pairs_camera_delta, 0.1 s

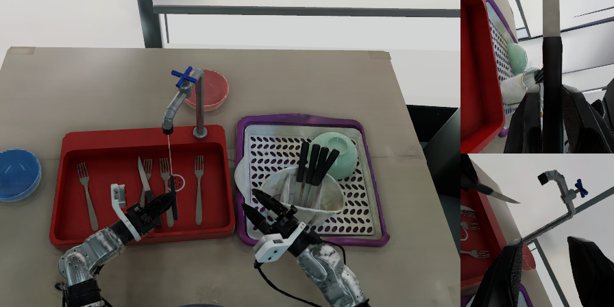R 41 89 752, -73 -64 23, 44 -71 -56, 37. L -124 89 820, 75 -56 35, 16 -36 -92, 16. Camera 885, 6 -52 -85

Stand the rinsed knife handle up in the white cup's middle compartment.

R: position x=-24 y=+13 z=+10 rotation rx=+9.3 ry=+2.3 rz=-6.6 grip=+1 | L: position x=+1 y=-3 z=-6 rotation rx=+1.0 ry=+1.2 rz=+0.0 grip=-16
